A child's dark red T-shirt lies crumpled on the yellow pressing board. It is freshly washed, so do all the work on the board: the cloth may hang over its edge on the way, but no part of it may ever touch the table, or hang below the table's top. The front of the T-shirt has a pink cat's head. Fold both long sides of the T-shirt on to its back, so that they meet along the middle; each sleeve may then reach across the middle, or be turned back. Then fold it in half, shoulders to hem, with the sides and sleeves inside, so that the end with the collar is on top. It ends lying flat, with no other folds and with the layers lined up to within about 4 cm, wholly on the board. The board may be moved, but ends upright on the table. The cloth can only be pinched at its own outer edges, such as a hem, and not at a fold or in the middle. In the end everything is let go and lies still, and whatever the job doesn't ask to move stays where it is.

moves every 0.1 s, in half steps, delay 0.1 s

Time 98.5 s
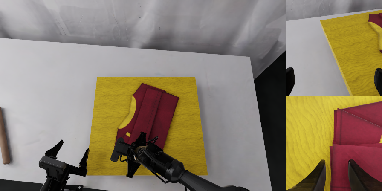C565 R486700278470594517531492595025 L434684283524533591596508472098

R496488502500498502492
R496488500500500502492
R494490503500500502492
R494492503500500504494
R494492503502500504495
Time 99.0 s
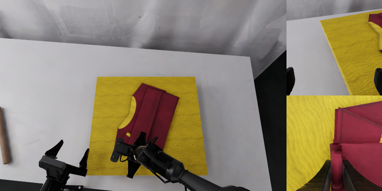C565 R486700277471594517530493595013 L434684283524533591596508472098

R496494502502500504495
R496494504502500502495
R496496504502500502506
R496498502
R498498502
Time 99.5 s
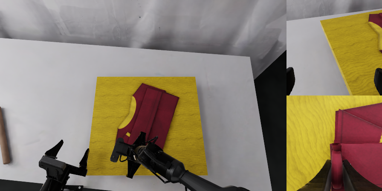C565 R486699277470594517530493595012 L434684283524533591596508472098

hold
hold
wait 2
R503486506497512506500
R505474512493524513500
R510456519488540521500
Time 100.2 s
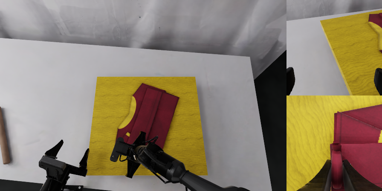C565 R485698278468593518533493594012 L434684283524533591596508472098

R512444525482552528500
R515434531479560532500
R517428535475564536500
R520420538475564538500
R522416540474564541500
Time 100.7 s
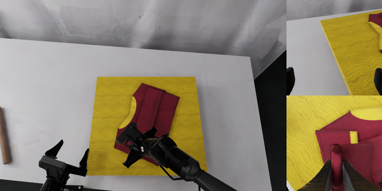C565 R488685285457587523564512576012 L434684283524533591596508472098

R524416542475560538500
R524420542477556538500
R519434534481546532500
R517444529482538528500
R509468515488522517500
